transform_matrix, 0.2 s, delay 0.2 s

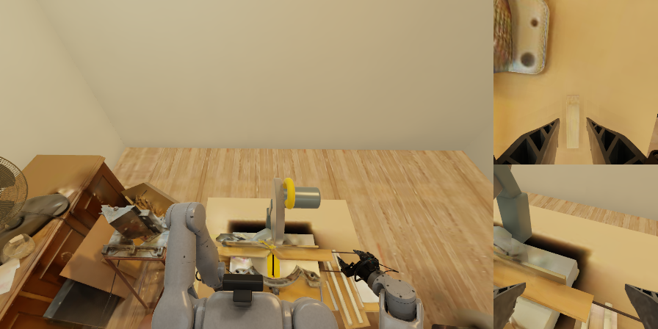R 249 -419 299, 76 25 -60, 33 -94 2, 78. L 164 138 28, 0 0 -100, -99 -13 0, 21. Camera -80 -26 1239, 66 4 -75, 3 -100 -2
right matrix: 0.559 0.330 0.761 0.249 0.211 -0.944 0.254 -0.419 0.802 0.018 -0.597 0.299; gripper: 0.078
left matrix: 0.131 -0.991 0.003 0.164 -0.991 -0.131 -0.002 0.138 0.002 -0.003 -1.000 0.028; gripper: 0.021

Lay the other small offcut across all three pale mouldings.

left matrix: 0.130 -0.991 0.006 0.164 -0.991 -0.130 -0.001 0.140 0.002 -0.005 -1.000 0.020
